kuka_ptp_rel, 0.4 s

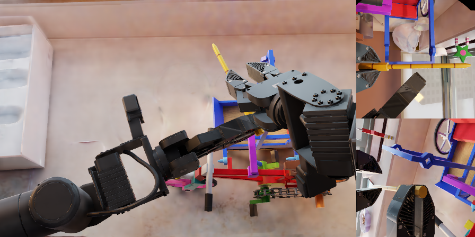R joints 45 -128 -48 -139 45 -7 48, 434 -64 324, 64 29 -71, -41 91 0, 26. L joints -37 54 -74 -130 135 -4 -3, 360 -85 296, 40 -91 -1, 0 -1 100, 14. Camera 159 0 909, 32 6 -94, 2 -100 -6

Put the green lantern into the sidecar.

R: PTP_REL {A1 -2.11, A2 8.12, A3 5.04, A4 11.38, A5 9.96, A6 -8.32, A7 -11.46}
R: GRIP(34.0)
L: PTP_REL {A1 0.03, A2 0.10, A3 -0.12, A4 -0.22, A5 -0.11, A6 0.13, A7 0.13}
L: GRIP(0.0)
